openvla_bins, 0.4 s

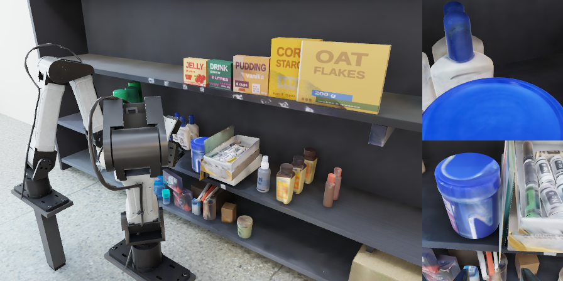R -97 30 973, 48 0 87, 85 21 -47, 27. L -175 -29 1228, 81 -6 59, 57 32 -75, 60. Camera 565, 0 -92 -40

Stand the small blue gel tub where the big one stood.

128 128 128 128 128 128 70 109 136 151 128 99 117 49
